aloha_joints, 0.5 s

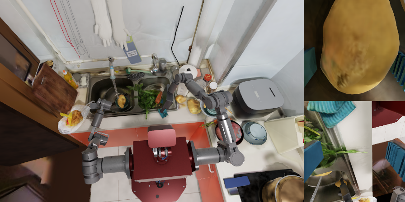R joints 26 102 103 47 13 72 114, 391 -57 346, -13 30 -94, -97 16 19, 74. L joints -121 -80 115 -73 -1 91 -19, 528 475 93, 23 27 -93, 3 -96 -27, 67. Camera -123 44 1408, 47 -3 -88, -8 -100 -1
[-2.118, -1.402, 2.001, -1.279, -0.018, 1.585, -0.326, 0.91, 0.453, 1.784, 1.800, 0.813, 0.226, 1.254, 1.984, 1.00]

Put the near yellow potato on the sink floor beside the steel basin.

[-2.081, -1.410, 2.010, -1.173, 0.000, 1.442, -0.346, 0.65, 0.442, 1.766, 1.854, 0.811, 0.162, 1.244, 2.013, 1.00]
